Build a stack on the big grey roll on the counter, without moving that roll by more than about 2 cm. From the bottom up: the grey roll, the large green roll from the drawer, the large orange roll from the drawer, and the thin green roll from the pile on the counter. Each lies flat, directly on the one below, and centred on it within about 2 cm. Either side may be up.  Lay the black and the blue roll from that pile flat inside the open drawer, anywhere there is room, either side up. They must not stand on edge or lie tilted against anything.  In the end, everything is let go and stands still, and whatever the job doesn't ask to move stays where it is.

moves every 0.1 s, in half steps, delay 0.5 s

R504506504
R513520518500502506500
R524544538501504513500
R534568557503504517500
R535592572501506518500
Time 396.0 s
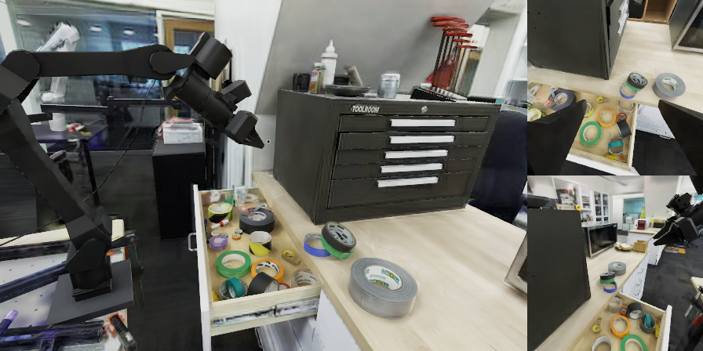C521 R497537400569563536547499412086

R532616587500508523500
R522634596498510524500
R511652599496512524500
R494666596494512523500
R477674590493512521500
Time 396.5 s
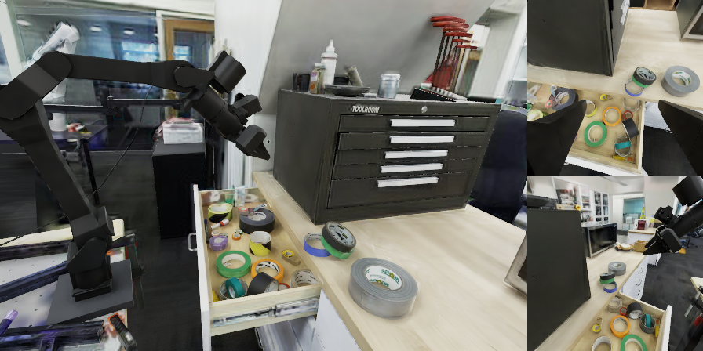C521 R502550410563569534544504410086

R461676580491512517500
R449672565491512514500
R442662549491512511500
R438648533490510510500
R440630519490508507500
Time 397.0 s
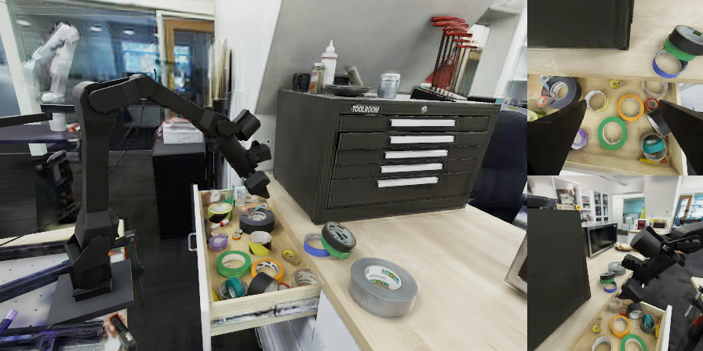C521 R502589433551582525533508406086

R449604508491506503500
R462576504494504500500
R477542503
R492516500
hold
